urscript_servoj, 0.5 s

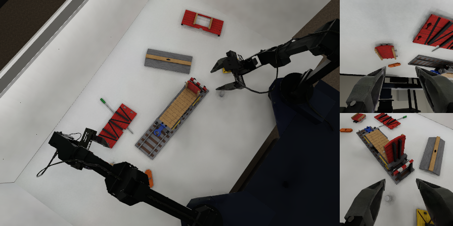R joints -1 1 70 -67 -38 25, 263 -171 108, 49 58 -65, 76 -65 -1, 69. L joints 8 53 -35 -7 107 -9, 437 333 98, -56 -19 -81, 30 -95 2, 68. Camera 177 251 1280, 13 -17 -98, -80 -60 0
servoj([-0.0109, 0.0093, 1.2153, -1.1615, -0.6680, 0.4290]) # right
rq_move(1) # right
servoj([0.1401, 0.9293, -0.6026, -0.1162, 1.8603, -0.1649]) # left
rq_move(4) # left

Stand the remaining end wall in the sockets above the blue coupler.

rq_move(0) # right
servoj([0.2252, 1.0420, -0.7380, -0.0976, 1.9232, -0.1480]) # left
rq_move(0) # left
